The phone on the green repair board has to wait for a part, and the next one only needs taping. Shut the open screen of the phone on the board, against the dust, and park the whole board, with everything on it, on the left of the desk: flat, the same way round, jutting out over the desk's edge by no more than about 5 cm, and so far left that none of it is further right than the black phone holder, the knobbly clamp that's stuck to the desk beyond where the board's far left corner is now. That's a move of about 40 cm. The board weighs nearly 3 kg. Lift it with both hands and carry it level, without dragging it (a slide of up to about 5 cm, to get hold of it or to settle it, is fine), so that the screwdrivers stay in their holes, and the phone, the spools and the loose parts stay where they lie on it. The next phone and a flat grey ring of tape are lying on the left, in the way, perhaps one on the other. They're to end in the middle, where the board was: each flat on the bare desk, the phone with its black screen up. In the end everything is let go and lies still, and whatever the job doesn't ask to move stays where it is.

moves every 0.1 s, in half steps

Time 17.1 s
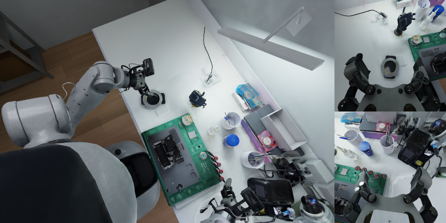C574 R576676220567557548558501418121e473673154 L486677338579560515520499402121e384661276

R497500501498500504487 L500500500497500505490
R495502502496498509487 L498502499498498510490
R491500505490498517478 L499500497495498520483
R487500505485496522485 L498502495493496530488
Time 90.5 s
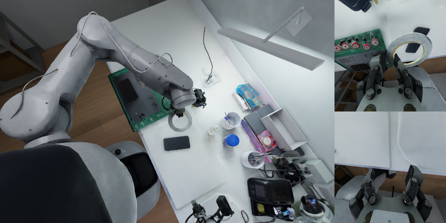C574 R535701195494599513544515411090e534574144 L511688305499600500526500403016e445603342

L510520427499514502490
L508514451500510500490
L508518455
L509526444501504498490e537514478
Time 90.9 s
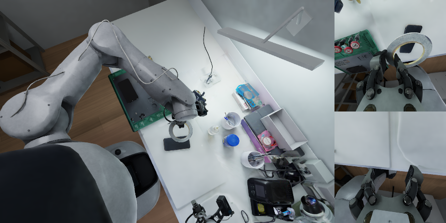C574 R535701195494599513544515411090e534574144 L513692293499600500521500402016e452606338

L509532431500506500490e545518471
L506524454
L506524454
L511528445500504500490
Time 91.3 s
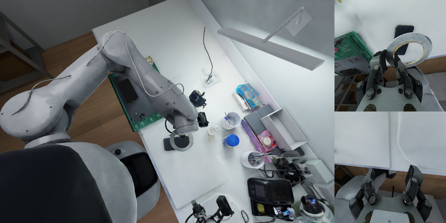C574 R535701195494599513544515411090e534574144 L514697283499600500519500402016e459610333

L509532431500506500490
L507522452
L507522452500504500490
L512526446
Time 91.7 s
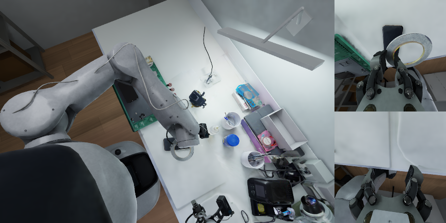C574 R535701195494599513544515411090e534574144 L515703272499600500516501401016e465615327

L510532432500504500490
L509522453
L509522453500504500490
L512528446
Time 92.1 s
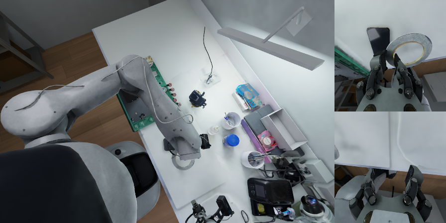C574 R535701195494599513544515411090e534574144 L517708261499600500514500401016e470620319

L510534434500504500490
L505524456
L506528469
L507534477501502498490
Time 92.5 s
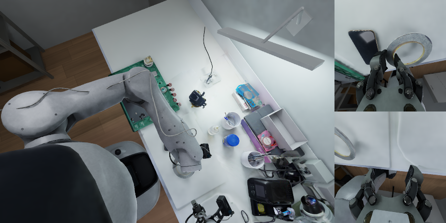C574 R535701195494599513544515411090e534574144 L519714252499600500513500401016e474624311

L503534475
L503528479
L503514488
L502514496
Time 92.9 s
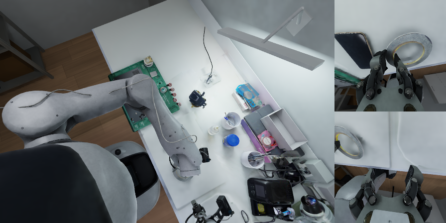C574 R535701195494599513544515411090e534574144 L519718248499600500512500401016e474628307

L504516502
L502518501
L502514501
L503512499
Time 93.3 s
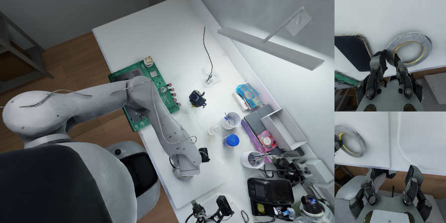C574 R535701195494599513544515411090e534574144 L519721248499600500512500401016e474629306

L503512499
L502510501
L502508501
L502508501
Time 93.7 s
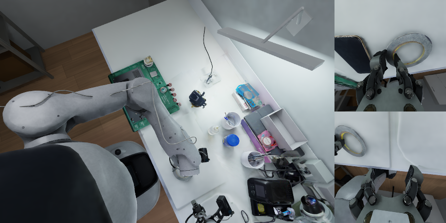C574 R535701195494599513544515411090e534574144 L519723248499600500512500401016e474630306

L502506501500502500518
L502502501500502500518
L504500502502500501516
hold
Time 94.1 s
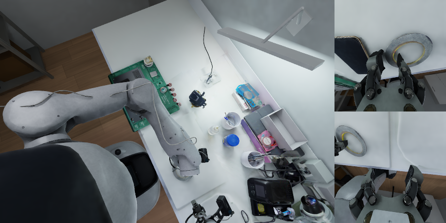C574 R535701195494599513544515411090e534574144 L519724248498600500512500401033e474630305

hold
hold
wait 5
L500486500501500498507
L499474502500500500508
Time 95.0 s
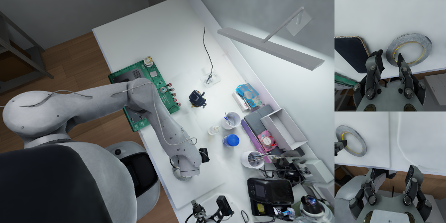C574 R535701195494599513544515411090e534574144 L519722248499600501512501401038e475628306

L498442504498502499540
L496418509498500499538
L496406513498500499537
L495408529504502497519
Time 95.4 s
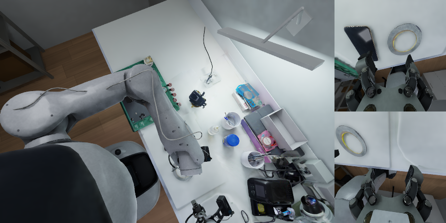C574 R535701195494599513544515411090e534574144 L517707250498600499512499401085e477615311

L499430526504502497508
L498454519
L497480507
L499494502
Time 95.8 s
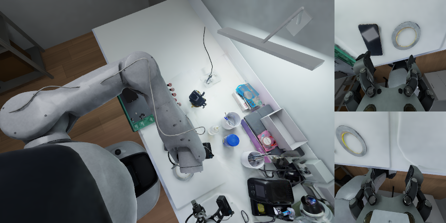C574 R535701195494599513544515411090e534574144 L517699253499600500512501401089e478604313

hold
hold
hold
hold
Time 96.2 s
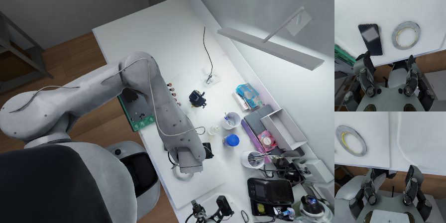C574 R535701195494599513544515411090e534574144 L517699253499600500512500401089e478604313

hold
hold
hold
hold
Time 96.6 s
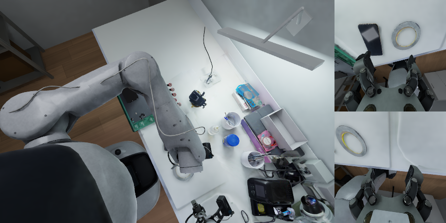C574 R535701195494599513544515411090e534574144 L517699253499600500512500401089e478604313

hold
hold
hold
hold
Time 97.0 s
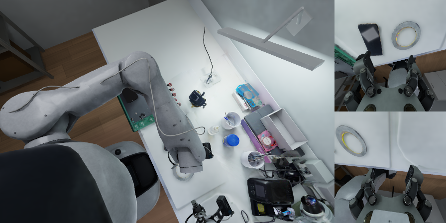C574 R535701195494599513544515411090e534574144 L517699253499600500512500401089e478604313

done
